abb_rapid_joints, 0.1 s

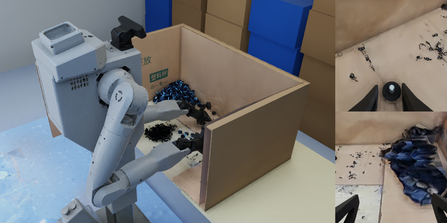R joints 31 -3 -2 126 -5 -26 1, 442 -239 140, 93 2 -36, 1 -100 -2, 89. L joints 10 2 -15 -79 -7 31 20, 683 21 21, 70 -43 -56, -53 -85 0, 29. Camera -571 -1246 1305, 49 67 -56, 81 -59 0
T_ROB_R: MoveAbsJ [31.4,-3.4,-2.3,126.2,-4.9,-26.2,0.7], vmax, fine, tool0;
T_ROB_R: g_MoveTo 89.3;
T_ROB_L: MoveAbsJ [10.4,2.2,-15.1,-78.6,-6.7,30.6,20.0], vmax, fine, tool0;
T_ROB_L: g_MoveTo 29.3;

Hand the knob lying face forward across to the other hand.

T_ROB_R: MoveAbsJ [31.2,-3.4,-2.5,126.3,-5.0,-26.4,0.7], vmax, fine, tool0;
T_ROB_L: MoveAbsJ [10.4,2.3,-15.1,-79.0,-6.7,30.7,20.0], vmax, fine, tool0;
T_ROB_L: g_MoveTo 30.0;
